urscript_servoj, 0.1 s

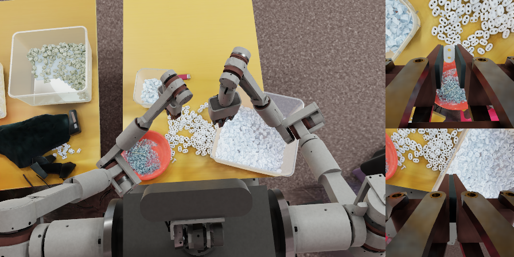R joints 149 -96 -122 -98 46 145 50, 339 -97 268, 0 0 -100, 21 -98 0, 0. L joints -112 -109 142 -98 -4 127 -3, 420 67 157, 2 5 -100, -80 -60 -4, 14. Camera 4 3 1302, 30 -1 -95, -6 -100 -1
servoj([2.5982, -1.6734, -2.1356, -1.7026, 0.7944, 2.5236, 0.8746]) # right
rq_move(255) # right
servoj([-1.9467, -1.9105, 2.4803, -1.7042, -0.0725, 2.2223, -0.0592]) # left
rq_move(210) # left

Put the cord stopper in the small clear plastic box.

servoj([2.5956, -1.6765, -2.1407, -1.7043, 0.7918, 2.5229, 0.8772]) # right
rq_move(254) # right
servoj([-2.0928, -1.9150, 2.3134, -1.4787, -0.0913, 2.1123, -0.2574]) # left
rq_move(228) # left
